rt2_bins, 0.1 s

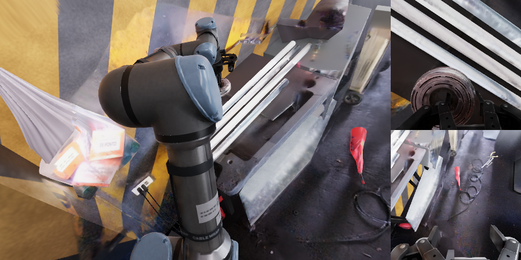R 376 -311 396, 46 -2 -89, 1 -100 3, 88. L 686 419 103, -1 0 -100, -95 -30 1, 44. Camera 72 8 736, 44 48 -76, 49 -84 -24

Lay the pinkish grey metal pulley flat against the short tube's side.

0 128 128 128 128 128 128 0 128 128 128 128 128 128 243
